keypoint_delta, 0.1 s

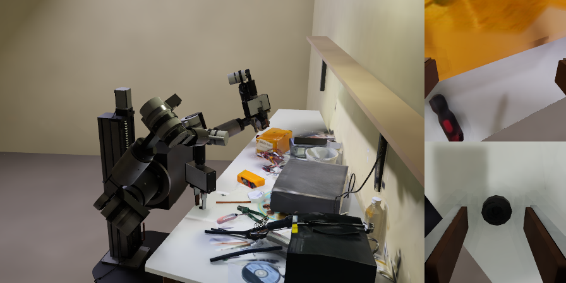R -47 846 1582, 0 100 0, 64 0 -77, 34. L 264 738 2239, 26 96 -9, -82 18 -55, 74. Base. Head 1 43. Camera 866, 0 34 94, 100 0 0

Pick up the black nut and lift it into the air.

R500502500496501502502501496 L500500500 B500500500 E500500
